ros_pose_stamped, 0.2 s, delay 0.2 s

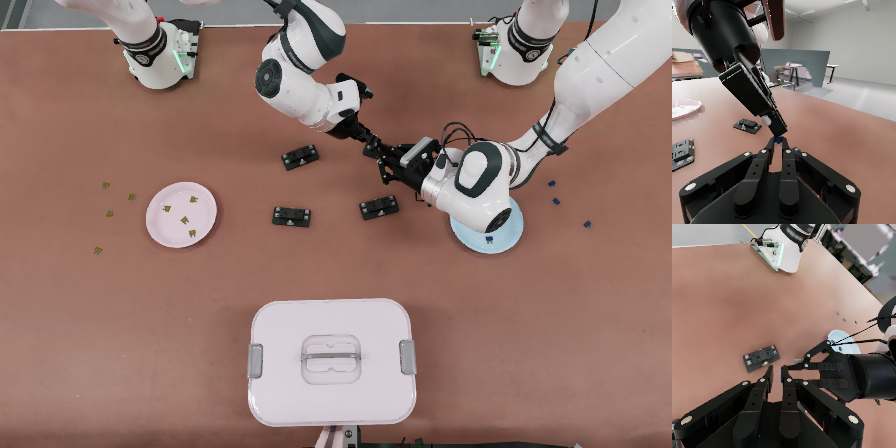R 315 93 131, -12 59 -79, 68 63 37, 18. L 334 113 109, -68 -63 -37, -68 73 3, 16. Camera 869 28 1034, -35 -3 -94, -1 100 -2
right_pose: {position: {x: 0.3152, y: 0.0932, z: 0.1307}, orientation: {x: -0.332, y: -0.887, z: -0.270, w: 0.172}}
right_gripper: {position: 0.0183}
left_pose: {position: {x: 0.3340, y: 0.1132, z: 0.1088}, orientation: {x: 0.313, y: -0.767, z: 0.194, w: 0.525}}
left_gripper: {position: 0.0163}

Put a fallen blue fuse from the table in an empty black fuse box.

right_pose: {position: {x: 0.3197, y: 0.0996, z: 0.1271}, orientation: {x: -0.330, y: -0.887, z: -0.274, w: 0.173}}
right_gripper: {position: 0.0180}
left_gripper: {position: 0.0000}
